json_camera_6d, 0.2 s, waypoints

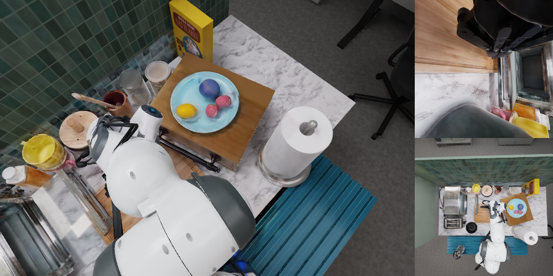R -359 202 872, -51 73 46, -49 20 -85, 0. Camera 938, -1 -35 -94
{"arm": {"position": [-0.359, 0.202, 0.872], "rotation": [0.708, 0.660, -0.252, -0.486, 0.197, -0.851], "gripper": 0.000}}

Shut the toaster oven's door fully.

{"arm": {"position": [-0.375, 0.227, 0.883], "rotation": [0.710, 0.657, -0.254, -0.488, 0.199, -0.850], "gripper": 0.000}}
